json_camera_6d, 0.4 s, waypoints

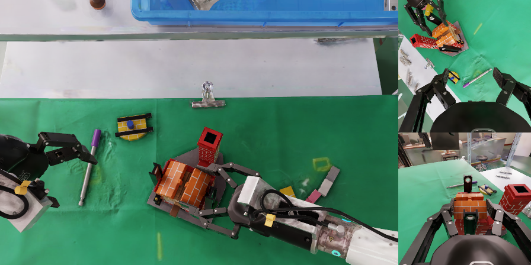R -14 98 782, -87 -24 43, 40 -86 31, 68. L -202 82 704, 45 29 84, -67 73 11, 92. Camera 891, 0 -33 -94
{"right": {"position": [-0.014, 0.098, 0.782], "rotation": [-0.299, -0.442, -0.846, 0.397, -0.864, 0.310], "gripper": 0.068}, "left": {"position": [-0.202, 0.082, 0.704], "rotation": [0.587, 0.617, -0.524, -0.671, 0.733, 0.112], "gripper": 0.092}}

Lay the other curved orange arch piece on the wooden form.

{"right": {"position": [-0.012, 0.101, 0.789], "rotation": [-0.304, -0.440, -0.845, 0.398, -0.864, 0.307], "gripper": 0.054}, "left": {"position": [-0.202, 0.082, 0.704], "rotation": [0.587, 0.617, -0.524, -0.671, 0.733, 0.111], "gripper": 0.092}}
